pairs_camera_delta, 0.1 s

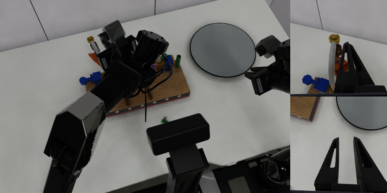R 283 -64 833, -37 -22 90, 85 -46 23, 22. L -112 -155 862, -57 -57 59, 81 -53 26, 0. Camera 902, 0 -45 -89

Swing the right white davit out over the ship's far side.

R: position x=+0 y=+0 z=+0 grip=-1 | L: position x=+9 y=+2 z=-3 rotation rx=+0.0 ry=+0.8 rz=+1.6
